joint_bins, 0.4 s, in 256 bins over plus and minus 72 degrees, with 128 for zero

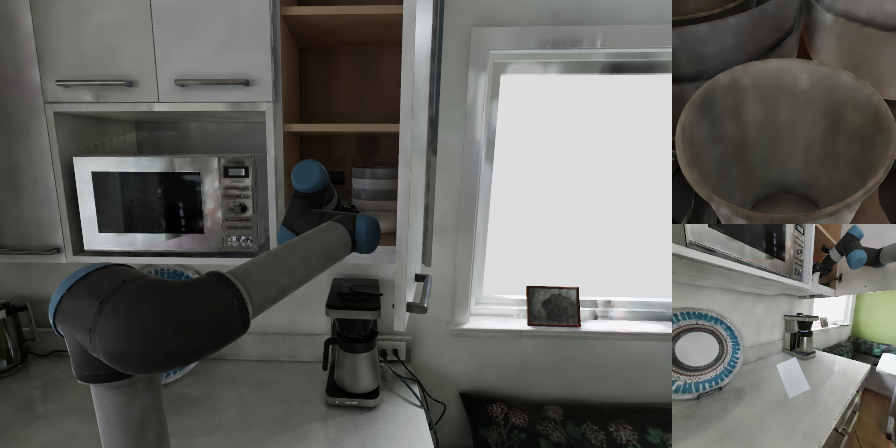R joints -215 -92 85 -141 -72 -11, 630 -183 606, 84 -21 -50, -24 -97 0, 85. Camera -419 -169 803, 98 -1 -19, -1 -100 0

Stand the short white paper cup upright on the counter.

128 128 127 129 128 128 216
